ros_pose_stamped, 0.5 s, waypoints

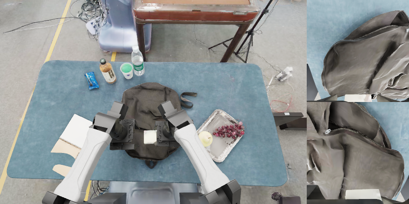R 349 -17 133, -3 19 -98, -100 -2 3, 55. L 345 60 149, -1 -19 -98, 100 0 -1, 74. Camera 200 -17 885, 39 1 -92, -1 -100 -1
right_pose: {position: {x: 0.3491, y: -0.0167, z: 0.1330}, orientation: {x: -0.710, y: 0.698, z: 0.078, w: 0.056}}
right_gripper: {position: 0.0551}
left_pose: {position: {x: 0.3446, y: 0.0602, z: 0.1493}, orientation: {x: 0.702, y: 0.705, z: -0.072, w: 0.065}}
left_gripper: {position: 0.0740}

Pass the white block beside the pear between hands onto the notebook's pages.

right_pose: {position: {x: 0.3524, y: -0.0161, z: 0.1370}, orientation: {x: -0.708, y: 0.699, z: 0.078, w: 0.062}}
right_gripper: {position: 0.0405}
left_pose: {position: {x: 0.3475, y: 0.0335, z: 0.1386}, orientation: {x: 0.698, y: 0.710, z: -0.075, w: 0.066}}
left_gripper: {position: 0.0737}
